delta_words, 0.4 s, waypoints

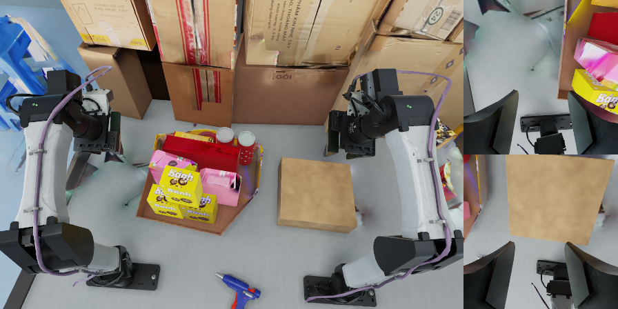R 290 624 377, -11 92 37, 99 14 -3, 58. L -312 659 398, 11 91 40, 99 -9 -7, 59. Camera 901, 2 86 51, 100 -3 0

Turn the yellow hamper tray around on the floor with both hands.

R left 140 down 94 away 36 tipnear 13 cw 4 tipleft 13 close 18 L right 33 down 68 away 10 tipaway 6 ccw 1 tipright 14 close 18
